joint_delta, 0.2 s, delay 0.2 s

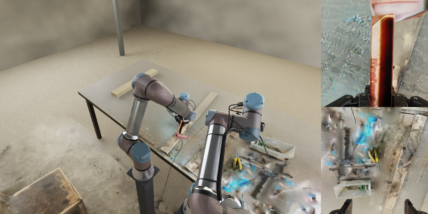R joints -71 -53 -113 -77 81 16, 373 -261 477, 49 0 -87, -2 100 -1, 87. L joints 80 -67 115 -138 -90 -209, 546 244 63, 0 0 -100, 34 -94 0, 32. Camera -516 -347 1220, 62 48 -62, 61 -79 0

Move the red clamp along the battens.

R500500500500500500501 L504504487509500510468
